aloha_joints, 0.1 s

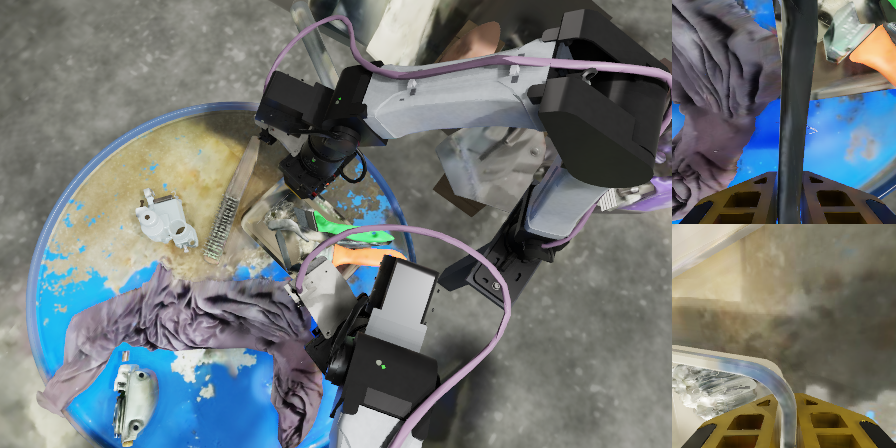R joints 18 102 61 -35 -10 25, 330 -167 34, 17 25 -95, -6 -96 -26, 6. L joints -72 103 80 -58 -16 -56, 157 -25 109, 30 -7 -95, -25 -97 -1, 10. Camera 164 10 742, 12 -22 -97, -79 -61 4
[-1.252, 1.797, 1.405, -1.009, -0.273, -0.971, 0.11, 0.322, 1.785, 1.072, -0.608, -0.180, 0.429, 0.07]

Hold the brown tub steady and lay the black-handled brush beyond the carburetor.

[-1.242, 1.796, 1.403, -1.002, -0.270, -0.956, 0.00, 0.322, 1.785, 1.072, -0.608, -0.180, 0.428, 0.00]
